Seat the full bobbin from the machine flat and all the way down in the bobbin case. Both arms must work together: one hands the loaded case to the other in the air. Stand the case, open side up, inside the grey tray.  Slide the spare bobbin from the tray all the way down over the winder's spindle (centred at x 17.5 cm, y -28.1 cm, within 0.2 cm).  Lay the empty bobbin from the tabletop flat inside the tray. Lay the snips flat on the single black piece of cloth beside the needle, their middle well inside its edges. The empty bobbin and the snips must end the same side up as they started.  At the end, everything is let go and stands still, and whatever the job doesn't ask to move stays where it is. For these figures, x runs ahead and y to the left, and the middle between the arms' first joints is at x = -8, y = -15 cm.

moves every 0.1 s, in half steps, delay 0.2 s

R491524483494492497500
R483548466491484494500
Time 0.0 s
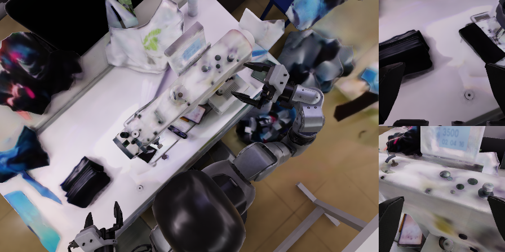C586 R532627293411526538541506591082e578642245 L431652196470559575592496539082e476650154

R483550466493482493500
R480552466494482492500
R477558463494480492500
R471568458491478492500e500504452
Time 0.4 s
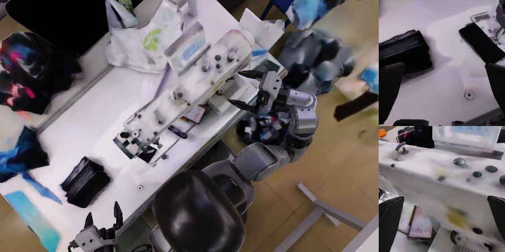C586 R529633288409529530534511593082e577644241 L431652196470559575592496539082e476650154

R480546472497484494500e505494466
R476546473497484497468
R469552472497484500468
R466568466494482497481
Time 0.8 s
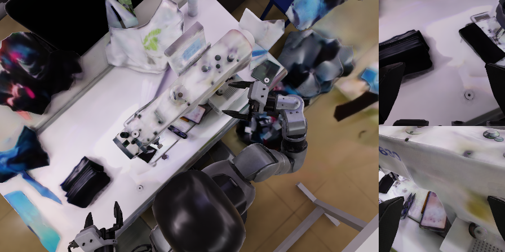C586 R526643282407533519525515596076e577645234 L431652196470559575592496539082e476650154

R476546473497486494500e501496482
R473546476499488496500e501496484
R466552475500488497500
R455562469499488501500
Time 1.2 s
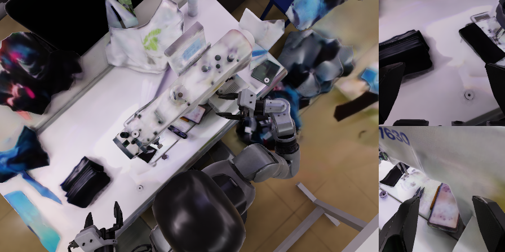C586 R521652278407534511517517597051e575647230 L431652196470559575592496539082e476650154

R469544478500492497500
R466542475501494496500
R459546471504494493500
R450556462504494493500
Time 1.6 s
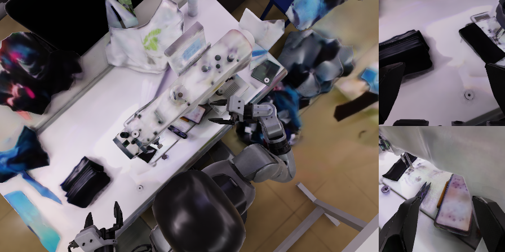C586 R515661274406535506513519597051e573649227 L431652196470559575592496539082e476650154

R464536471506494494500
R463534466507496490500
R457538464508498486500e497498486
R446544452510498484500e493500484
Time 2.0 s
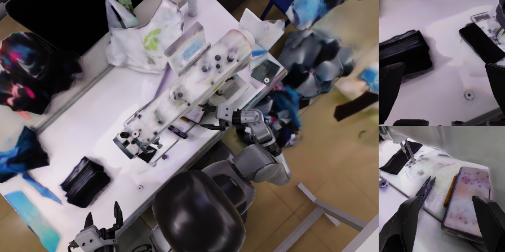C586 R509670269408538505513518598051e570651224 L431652196470559575592496539082e476650154

R460526464507496490500
R462526462507498487500
R462528462508500486500
R457528458508502486500
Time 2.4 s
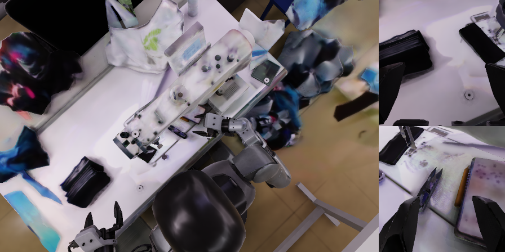C586 R502677264412547507514513598051e569651223 L431652196470559575592496539082e476650154

R460522464508502489500
R470512473506500491500
R474508480506498494500
R479508485
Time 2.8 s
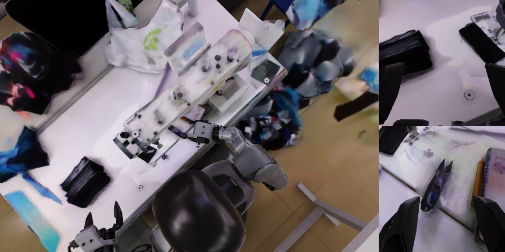C586 R497684258417555510517508598051e567652221 L431652196470559575592496539082e476650154

R480508486503500500500
R483508486501500499500
R483500489
R484502490
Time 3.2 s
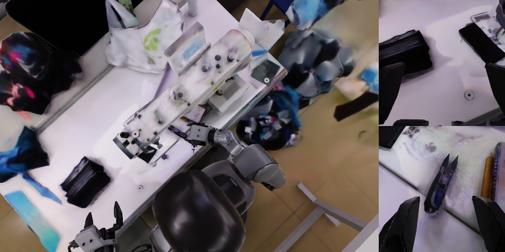C586 R495687257419558512518505598051e566653221 L431652196470559575592496539082e476650154

R486502492503498500500
R484502490
R484498490
R489496492
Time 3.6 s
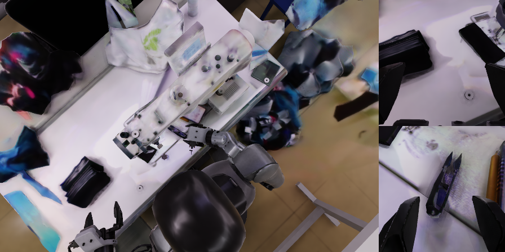C586 R493689256421560512518504598051e565654221 L431652196470559575592496539082e476650154

R489490494e491502489
R489488494e491500489
R491488494
R494490494
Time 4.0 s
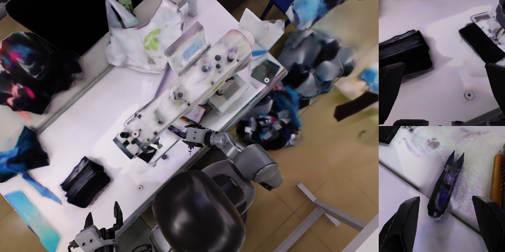C586 R493690255421560513518504598051e564654221 L431652196470559575592496539082e476650154

R494490497
R494492497
R496494499
R499496499
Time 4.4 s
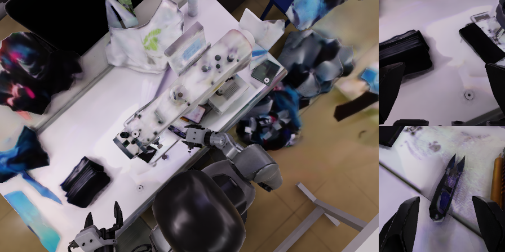C586 R492689255420559513518503598051e563654220 L431652196470559575592496539082e476650154

R499500499
hold
hold
hold
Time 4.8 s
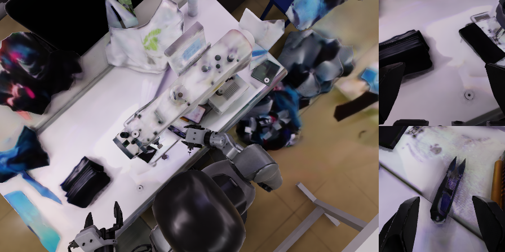C586 R492688255420558512517503598051e563654220 L431652196470559575592496539082e476650154

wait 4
R499508501500504500500
R494518503
R493526504500506497500
R494528503
R494526503500504500500
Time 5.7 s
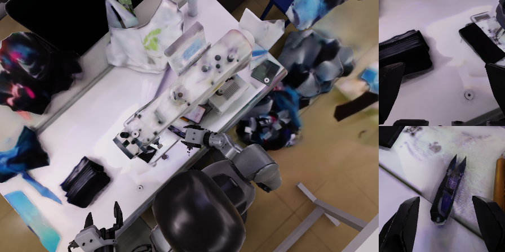C586 R491690255420559514519503598051e563654220 L431652196470559575592496539082e476650154

R494524503500504500500
R494518503
R496512501
R497506500
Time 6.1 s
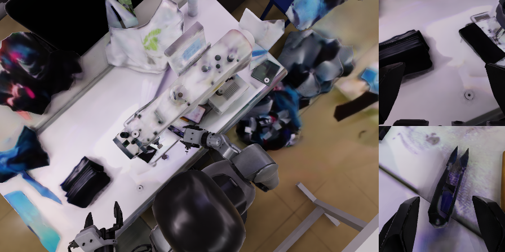C586 R490695255421560515521502598051e561655220 L431652196470559575592496539082e476650154

hold
hold
hold
R499500501499502501494
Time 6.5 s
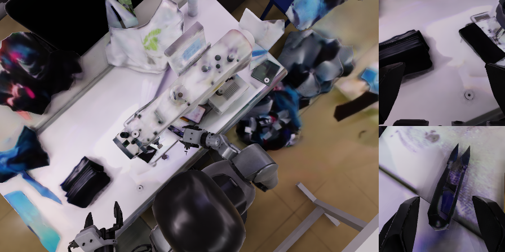C586 R490696255421559516521502598051e561656220 L431652196470559575592496539082e476650154

R500500500499500501494
R500500500500500500488
R500500500500500500488
R500500500500500500488
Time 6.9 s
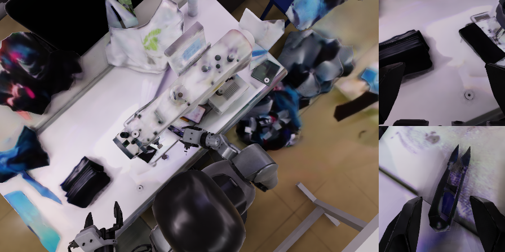C586 R490696255421559516522503598046e560656220 L431652196470559575592496539082e476650154

R501500501500500500488
R500500500500500500488
R500500500500500500488
R500500500500500500488
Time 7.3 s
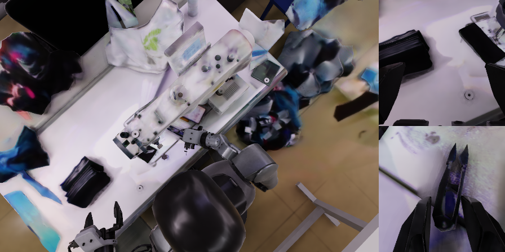C586 R490696255421559516522503598028e560656220 L431652196470559575592496539082e476650154

R500500500500500500488
R500500500500500500494
R500500500500500500494
R500496500500500500494
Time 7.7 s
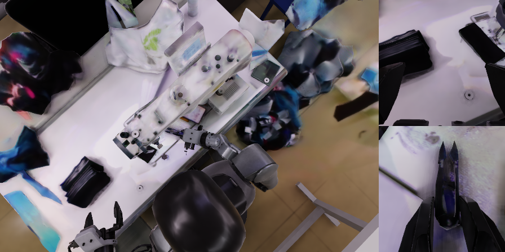C586 R490696255421559516522503598022e560656220 L431652196470559575592496539082e476650154

R500492500500500500504
R500484500
R501486501e504500504 Le500500500
R501484501
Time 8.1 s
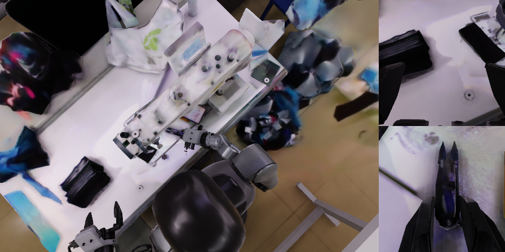C586 R490695255421559516522503597022e561656220 L431652196470559575592496539082e476650154

R499490499e507500510 Le500500500
R500478497
R501484496e510498507 Le500500500
R504474499
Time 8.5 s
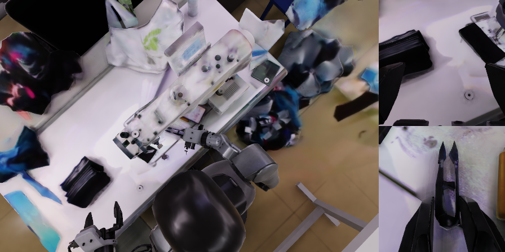C586 R490694256421559516522503597022e561656221 L431652196470559575592496539082e476650154

R503484497
R501486499
R500496497
hold
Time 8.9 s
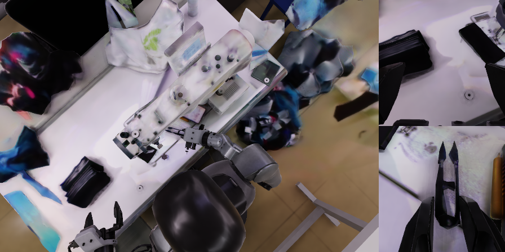C586 R491690256421559517522503597022e563655221 L431652196470559575592496539082e476650154

hold
hold
hold
hold
hold
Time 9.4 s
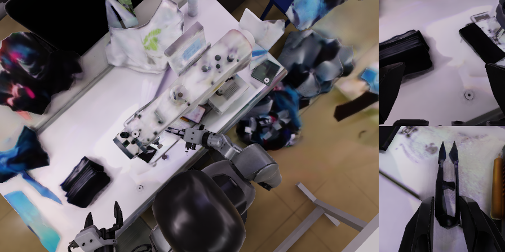C586 R491690255421559516522503597022e563655221 L431652196470559575592496539082e476650154

R494500492500492500500 L509508506500508500500
R489498483501484499500 L516516510501514499500
R487498476501478499500 L523522514501520499500
R489498477501480499500 L523520514501520499500
R490498479500482500500 L526520514500520500500e525490486
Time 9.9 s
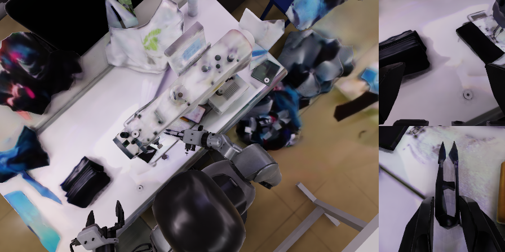C586 R489690253420559511516503599022e563655223 L432654197474559576594496535082e477651154

R489498480500482500500 L526520514500520500500e527484481
R489498480501480499500 L527518518503522500500
R489498477501480499500 L524516521506520500500
R491500483501486499500 L520514514504516499500
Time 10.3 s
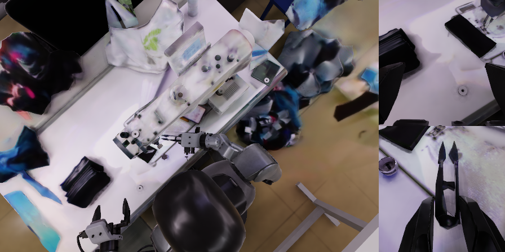C586 R488689250419559503506503600022e563656225 L436657199481560578596496526082e481650152

R493498484500486500500 L521516513501514499500e517482486
R493498484500486500500 L523518511501516499500e518478481
R493498482500484500500 L527518515501518499500
R493498482500484500500 L526516520504518501500
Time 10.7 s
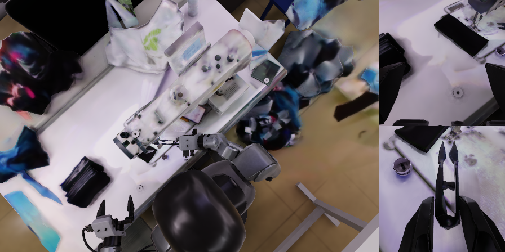C586 R486689246420559494495503600022e563657229 L440661201490559580599496516082e484649151

R491500483503482500500 L527520515503516500500
R494500489503488500500 L520514508501512499500
R497502489501490499500 L518514507501512499460e508484489
R496500487500490500500 L523516508501512499460e510480487
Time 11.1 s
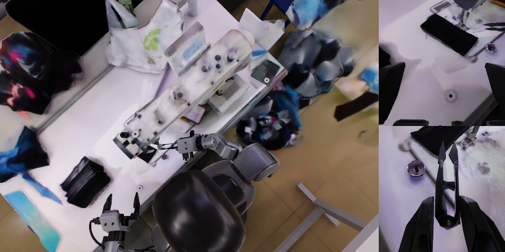C586 R485688243420559487486503599022e563657231 L444663204497558582600495507082e487648150

R494500486500486500500 L528518514501514499474
R493500484501486499500 L528516517503514500493
R494500483501484499500e490506504 L528518514503514500500
R494502486501486499500e490506501 L526518511503514500500
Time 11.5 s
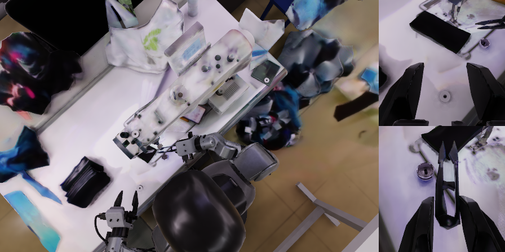C586 R484688240421559480478503597022e562658233 L448667206504558581600495499043e488646149

R494500486503486500500 L526518511501514499500
R493500484503486500500 L528520511501514499500e503490494
R493498482501486501500 L531520511501516499500e504488493
R494500483500486500500 L531518511501516499500
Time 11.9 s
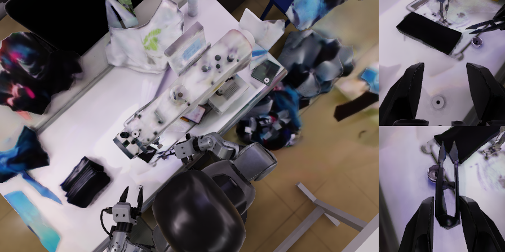C586 R483688237424559473469503595022e561659234 L452670208510557581599495491042e489646149

R494500483500484500500 L530516513503516500500
R494500486500486500500 L524514510501512499500
R493500482501484499500 L526516508501516499500
R491498475501480499500 L530516510503518500500
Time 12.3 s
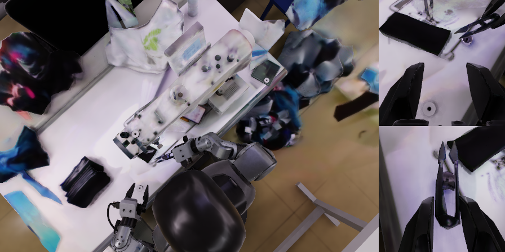C586 R482687233426559466461503592022e559660236 L456674210517557580598495482042e489645149

R491498472501478499500 L533516510504522499500
R493500476501480499500 L530514510504520499500e490496496
R491500475500480500500 L526510508504520499500e484494496
R490500473500480500500 L524508507504522499500
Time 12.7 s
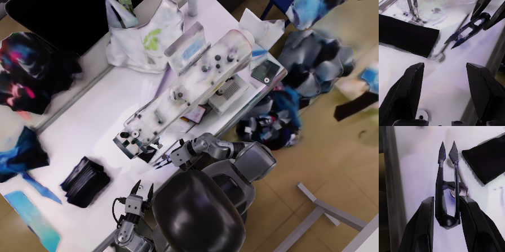C586 R481686229430559459451503587022e557661239 L460676211524556579596495474042e489646149

R488498469500478500500 L523506505506522497500
R488498472500480500500 L521506504504520499500
R490500473501482499500 L517504503504518499500
R490500476501484499500 L517502503504518499500e476490496
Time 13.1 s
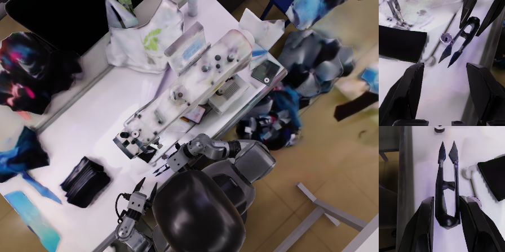C586 R479685223437558449439503579022e553662242 L464678212535555576592495461042e486646149

R490498476501484499500 L514502503503518500500e472488495
R490498479501484499500 L516500504504516499500
R490500482501486499500 L513500504506512497500
R491502489501490499500 L510498504506510497500
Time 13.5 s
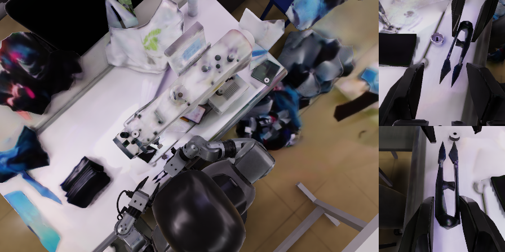C586 R478685219442558443432503573022e549663243 L466680212543555572587496451042e483645149

R494502497 L511500503506516497500
R496502501 L516502504506522497500e467494502
R496500504 L517506503504526499500e460490503
R496500504 L514502503503516497500
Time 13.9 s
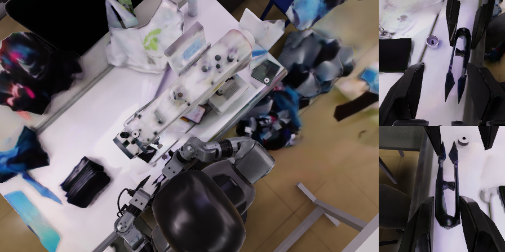C586 R477685216447559439427504568022e546663244 L468680213549553569583497444042e480646149

R496500504 L510502507506508497500
R497500503 L510502507504506496500
L507504507504506499500
L509504503501506499500e483492500
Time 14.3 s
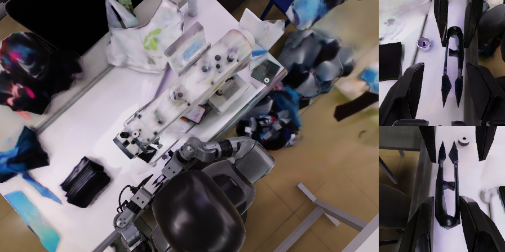C586 R477685216447559439426504568022e546663244 L470682213556552564577497436042e476644150

L507504504501506499500e483490500
L509502506503506497500
L509502508506504497500
L506502506504504499500
